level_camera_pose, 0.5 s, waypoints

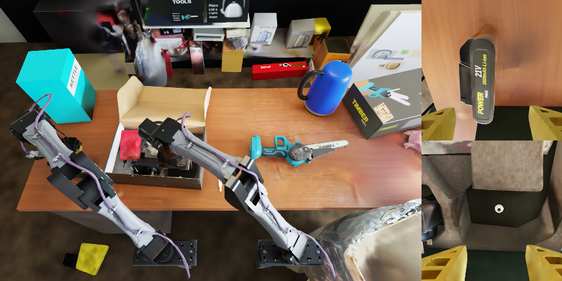R -143 804 355, -5 100 6, 100 5 -7, 44. L -500 789 365, -2 100 -1, 4 1 100, 55. Camera 923, -2 87 49, 100 2 0
R464701339495600506600505493044 L375697341498600499504501600055

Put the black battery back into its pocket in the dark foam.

R465709337502600501600498492032 L376700339501599490506510599057
